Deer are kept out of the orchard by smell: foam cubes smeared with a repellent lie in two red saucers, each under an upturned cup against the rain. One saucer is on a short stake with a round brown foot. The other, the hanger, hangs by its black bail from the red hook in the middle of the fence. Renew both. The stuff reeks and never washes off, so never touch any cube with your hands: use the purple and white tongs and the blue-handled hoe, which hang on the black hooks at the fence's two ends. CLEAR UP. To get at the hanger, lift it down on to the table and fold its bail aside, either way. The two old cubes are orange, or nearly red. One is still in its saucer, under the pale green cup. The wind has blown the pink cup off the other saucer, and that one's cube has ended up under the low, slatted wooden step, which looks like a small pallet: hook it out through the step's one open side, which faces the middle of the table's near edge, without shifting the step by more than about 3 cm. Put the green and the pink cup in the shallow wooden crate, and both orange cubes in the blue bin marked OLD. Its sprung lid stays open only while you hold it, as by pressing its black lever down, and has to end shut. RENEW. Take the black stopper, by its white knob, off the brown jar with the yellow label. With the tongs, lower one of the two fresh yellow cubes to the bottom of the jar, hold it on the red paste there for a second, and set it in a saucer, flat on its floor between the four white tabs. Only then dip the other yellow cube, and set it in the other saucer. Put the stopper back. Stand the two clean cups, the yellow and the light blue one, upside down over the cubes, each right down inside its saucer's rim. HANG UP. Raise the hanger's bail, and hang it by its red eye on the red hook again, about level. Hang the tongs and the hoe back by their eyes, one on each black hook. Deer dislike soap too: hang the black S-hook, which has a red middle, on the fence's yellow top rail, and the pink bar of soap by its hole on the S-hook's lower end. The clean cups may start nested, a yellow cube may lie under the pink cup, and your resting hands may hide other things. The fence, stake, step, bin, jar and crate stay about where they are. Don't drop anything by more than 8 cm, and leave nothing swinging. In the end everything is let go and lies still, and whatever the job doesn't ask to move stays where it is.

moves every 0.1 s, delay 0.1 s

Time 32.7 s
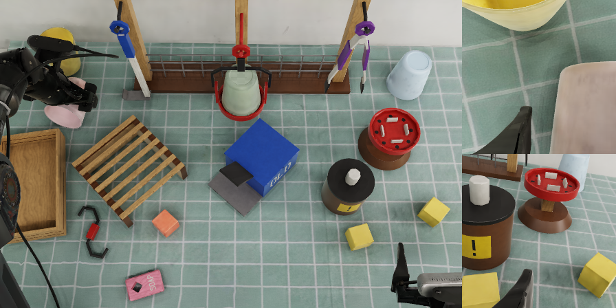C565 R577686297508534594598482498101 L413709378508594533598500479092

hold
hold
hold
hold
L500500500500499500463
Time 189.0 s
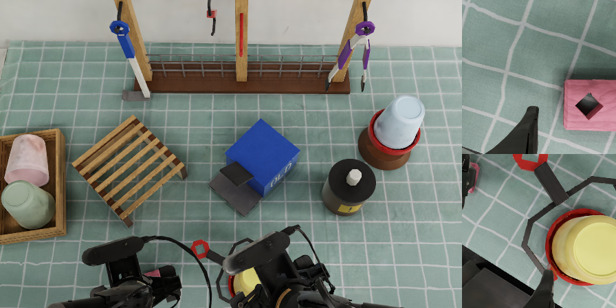C565 R509684284479592534586501550076 L455709285487594530595503531083

L504514505
L504507503
L504502501
L503501500
L503501500
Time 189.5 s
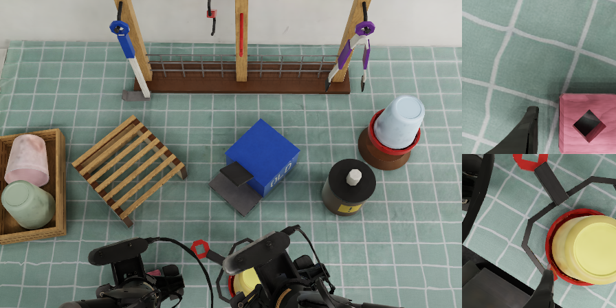C565 R509684284479592534586501550076 L456714287488594532595502530083

L503501500
L502501500
hold
hold
hold
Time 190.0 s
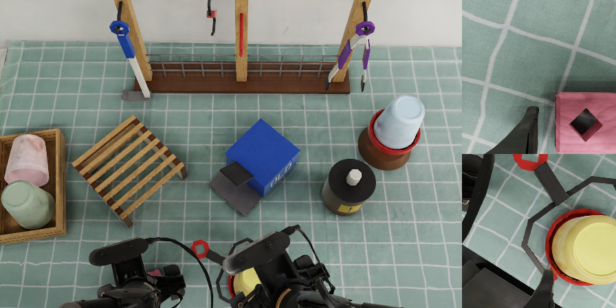C565 R509684284479592534586501550076 L456714287489594532595501531083

hold
L500499500500500500466
L500499500500500500466
L500500500500500500480
L500500500500500500489
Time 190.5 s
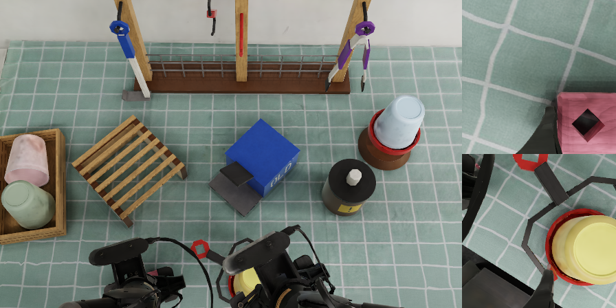C565 R509684284479592534586501550076 L456714287489594532595501531061

L500499500500500500489
L500500500500500500489
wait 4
L500488500
L500477500
L502460506500504499490
L505449512499507498490
L512453528500518497490
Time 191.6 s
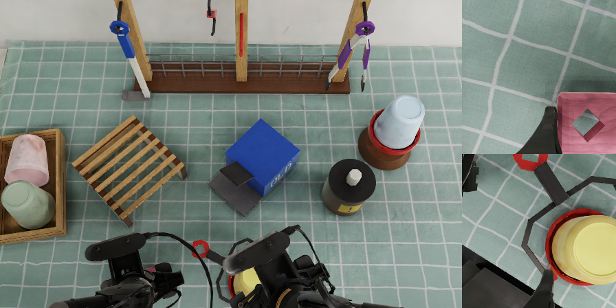C565 R509684284479592534586501550076 L457707288490594533596500529061

L517461542501526496490
L521469552504533494490
L526472557506536492490
L528475560509537492490
L528477560511536493490
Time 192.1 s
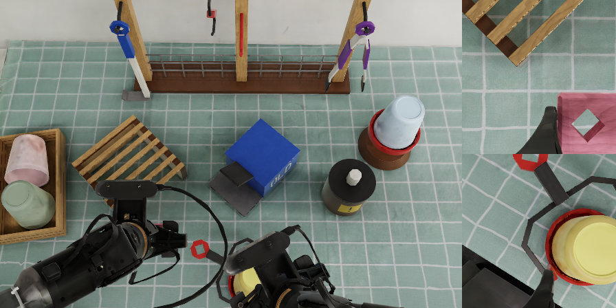C565 R509684284479592534586501550076 L462693306507593535600495495061

L527478561514535494490
L526477561517533494490
L526477562520532496490
L525476563522531497490
L523476564526529500490
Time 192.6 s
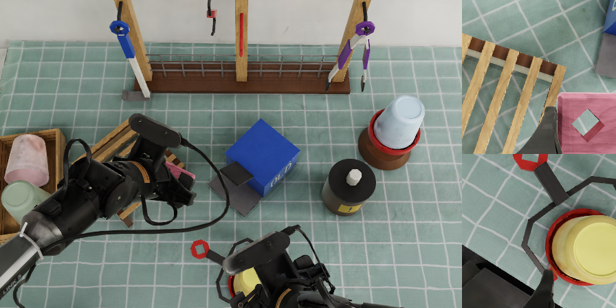C565 R509684284479592534586501550076 L471688330530586541586494449061

L522475565529528502490
L519476564532524506490
L517476563534520510490
L514477560535516513490
L512478557535513515490
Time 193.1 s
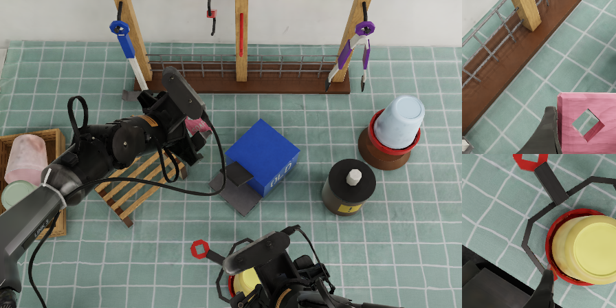C565 R509684284479592534586501550076 L480683354543571556560523424061

L511477555536510517490
L511477554536507519490
L512477551535505519490
L511477549533504519490
L510478539528503515490
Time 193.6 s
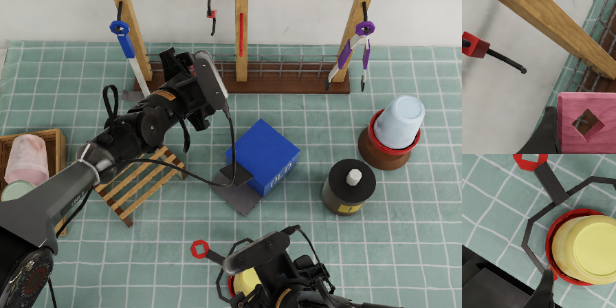C565 R509684284479592534586501550076 L484679375537551578537568437061

L508479531522502512490
L506481518515500506490
L505483510509500502490
L504486505505499499490
L503487503504499498490
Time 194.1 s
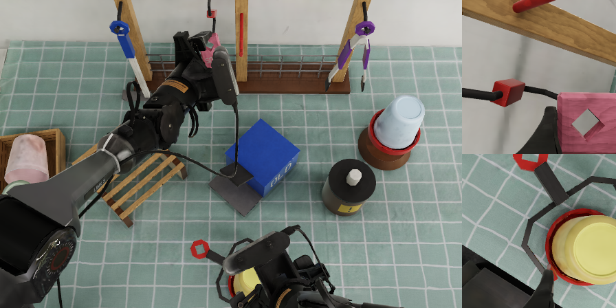C565 R509684284479592534586501550076 L486677383534539586524585452061

L503488503504500498490
L503488503503500498490
L502489502503500498490
L502492501
L501496500
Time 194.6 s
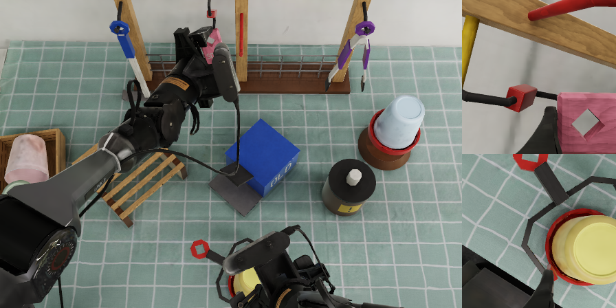C565 R509684284479592534586501550076 L486675384534536587525585454061

L501498500
hold
hold
L500499501
L500500502
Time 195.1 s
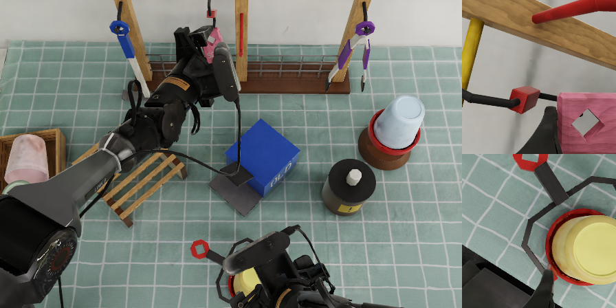C565 R509684284479592534586501550076 L487674384534536587526585455061

L500501502500501499490
L500502503
L499504504500501499490
L498505504
L497506504500501500490
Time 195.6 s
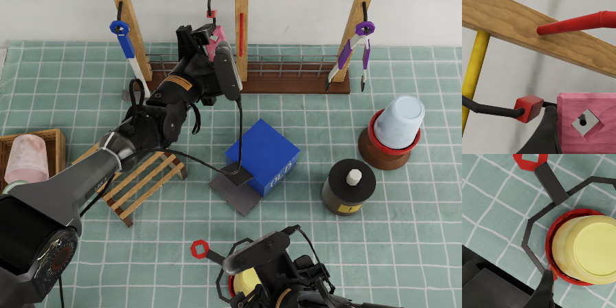C565 R509684284479592534586501550076 L488673384536534587526586455061

L497506505
L497506505501501500490
L497506505
L496506505500501499490
L496507505
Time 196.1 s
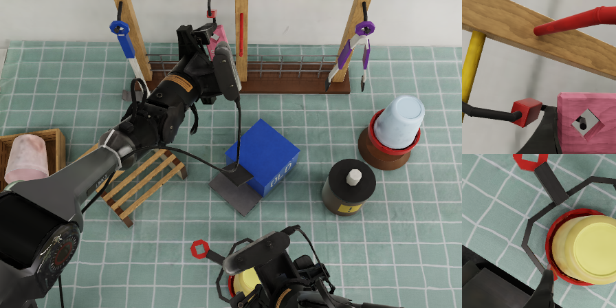C565 R509684284479592534586501550076 L488674385538533586526586456061

L497506505500501499490
L497506505
L497506506501501499490
L497506506
L497506506500501499490
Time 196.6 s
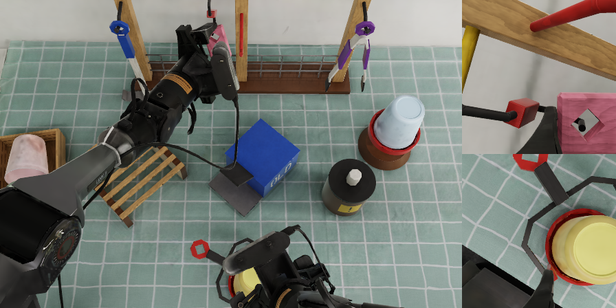C565 R509684284479592534586501550076 L488675387541531586526586456061

L497506506
L497507508500501499490
L497508509
L497509510
L497510510
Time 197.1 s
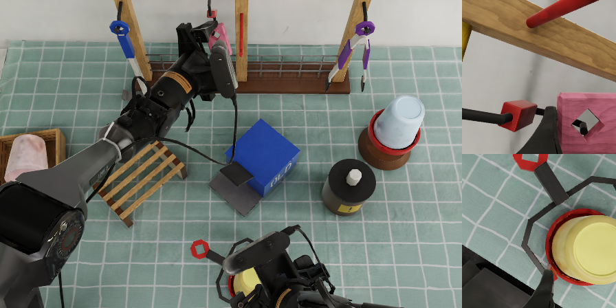C565 R509684284479592534586501550076 L489677389543530585526586456061

L497508509503499500490
L497506507505499500490
L496504505507499500490
L495505504506499500490
L495507503506499501490
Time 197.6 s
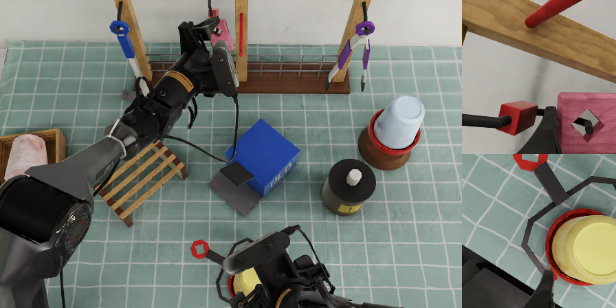C565 R509684284479592534586501550076 L489677392544524587526589462061

L495509503505498501490
L494509502506498501490
L494509502506498501490
L494509502506499501490
L495509502506499501490
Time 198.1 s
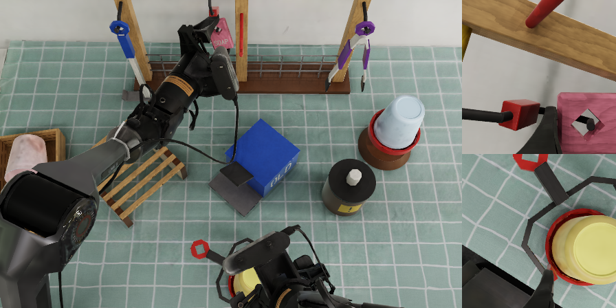C565 R509684284479592534586501550076 L489677393544515589527592472061

L495509502506498501490
L495509502506498502490
L494509503506498501490
L494509502506498501490
L494509502506498501490
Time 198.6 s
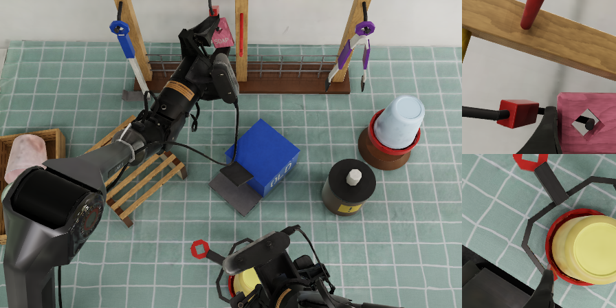C565 R509684284479592534586501550076 L489677393544505590527594482061

L494508502506498501490
L494508502503498501490
L494508501
L494508501
L494508501
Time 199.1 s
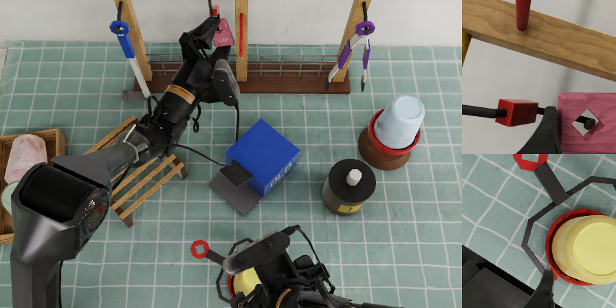C565 R509684284479592534586501550076 L490677394544498590527595488061

L494508501
L495507500
L496506500
L498503501
hold
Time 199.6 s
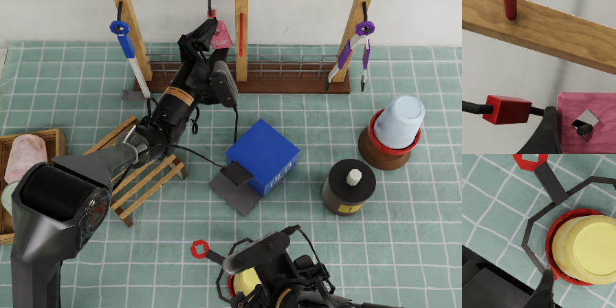C565 R509684284479592534586501550076 L488679394543500591527596488061

hold
hold
hold
R496498503499496499466 L500499500501501500514
R492496506499492498466 L500499500501500500514
R482493511499483497480 L500499500500500500510
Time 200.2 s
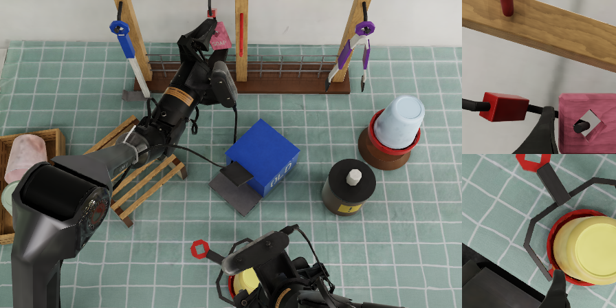C565 R508683284478592534585501552055 L488680394542500591527596488069

R476493516499476495500
R469493519499470495500 L498501492
R465493520499466496500 L495501485
R465497519499466496500 L488498472497501498500
R468501518498467496500 L482492462496500495500
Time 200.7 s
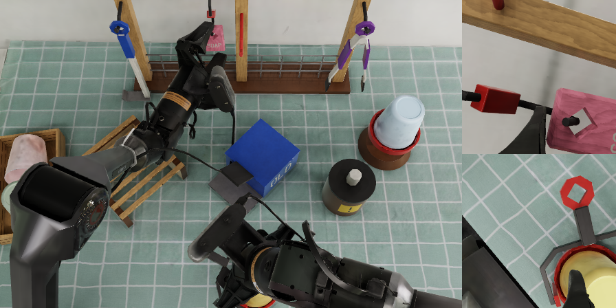C565 R497679292472593523562499579043 L487682391542502591526596486074

R479513512497478494500 L476483456488499487500
R489524507495487491500 L472477455482498480500
R496521502496495493500 L470474456477497474500
R499513501497498496500 L469477458474496473500
R500506501 L470479459473494473500
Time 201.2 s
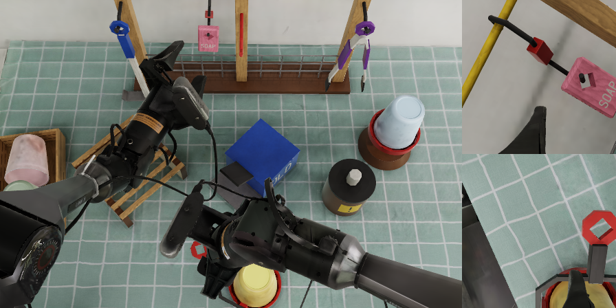C565 R489683296475596512540499591043 L475673375541511591547583469074

R500504502 L470481460473491473500
R500504502 L470482460475489473500
R500504502 L469482461476487472500
R500503501 L469482462477485472500
R500502501 L469482462478483473500
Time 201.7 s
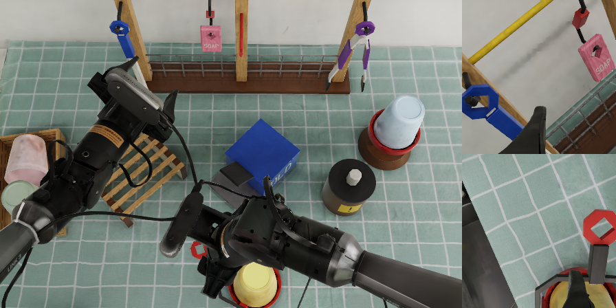C565 R489684296475596511540500592043 L462663359535528590577545456074

L469484464480482474500
L470485465481482474500
L477487472485485478500
L483488478489487483500
L489492488494492492500
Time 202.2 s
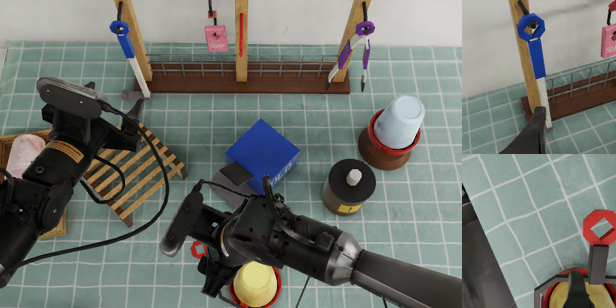C565 R490684296475596511540500592043 L451656347526540588595505469074

L493495494497495497500
L497496497
L499496498
L500495498
L500495498
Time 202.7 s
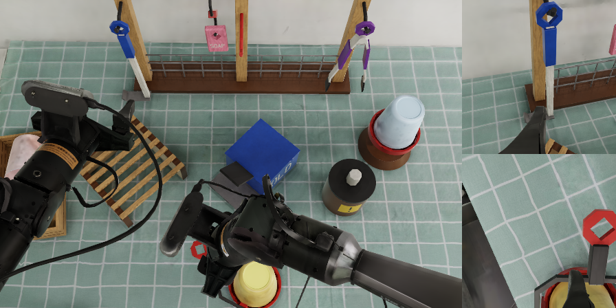C565 R490684296475596511540500592043 L448655345522543587597500476074

L500497498
L501498499
hold
hold
hold
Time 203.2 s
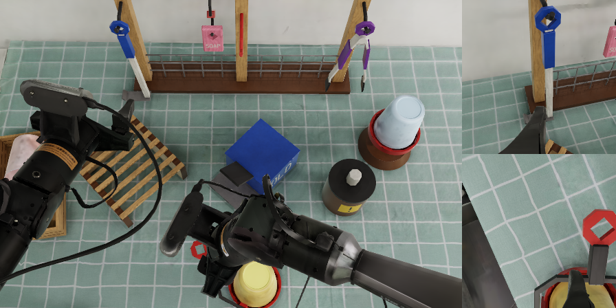C565 R490684296475596511540500592043 L448654345522543588597500475074

hold
hold
hold
hold
hold
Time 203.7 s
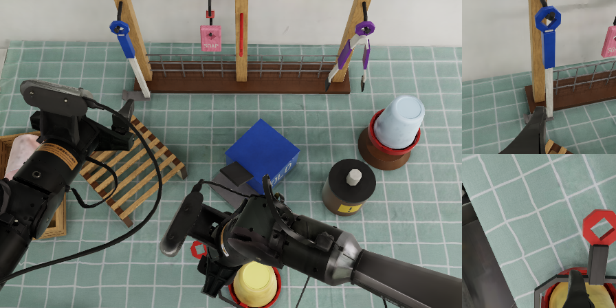C565 R490684296475596511540500592043 L448654345522543588597500475074

hold
hold
hold
hold
hold
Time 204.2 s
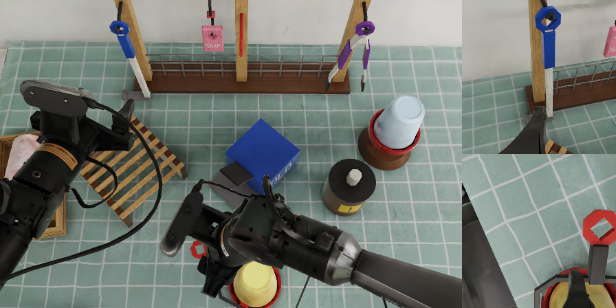C565 R490684296475596511540500592043 L448654345522543588597500475074

hold
hold
hold
hold
hold
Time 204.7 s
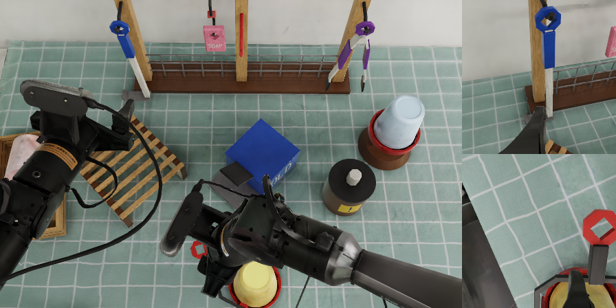C565 R490684296475596511540500592043 L448654345522543588597500475074

hold
hold
R499511500499500496500
R499522500497501492500
R499529500495501487500
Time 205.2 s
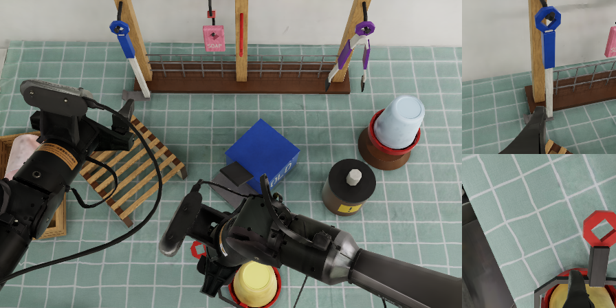C565 R489686296477597510540500592043 L448654345522543588597500475074

R501530500493500484500
R502526500495500487500
R502523499497500490500
R502514499499500495500
R502506500
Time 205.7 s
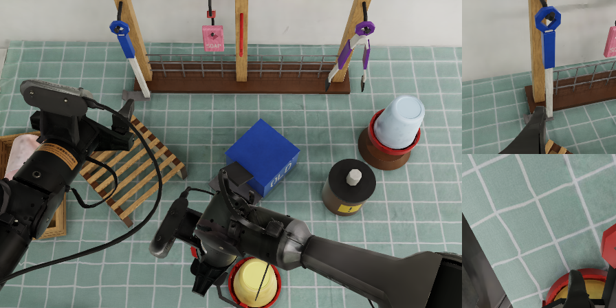C565 R488697296492600502540501592043 L448654345522543588597500475074

hold
hold
hold
hold
hold
hold
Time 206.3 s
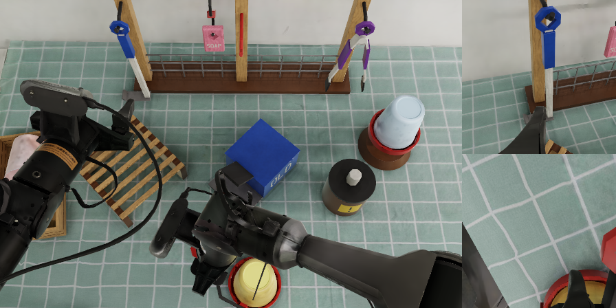C565 R489698297493600502540501591043 L448654345522543588597500475074

hold
hold
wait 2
R500500500500500500460
R500500500500500500460
R500500500500500500473
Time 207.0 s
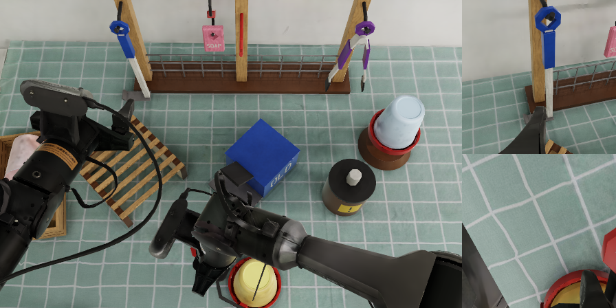C565 R489698296493600503540500591020 L448654345522543588597500475074

R501501500500500500489
R500500500500500500489
R500500500500500500489
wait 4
R501497500502501504490
R502495500504501509490
R504490500507502517490
R504486501510502523490
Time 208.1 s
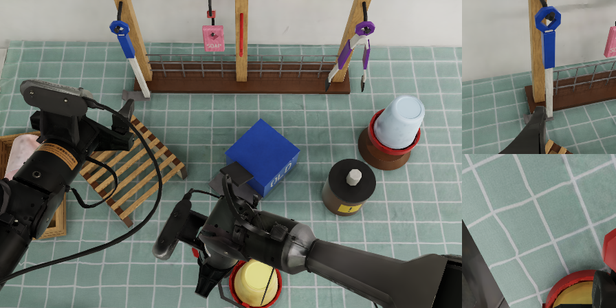C565 R489697296488599505541500591013 L448654345522543588597500475074

R505485500512502527490
R505484499512503528490
R507485499512503529490
R509486498512502529490
R510487497513502528490
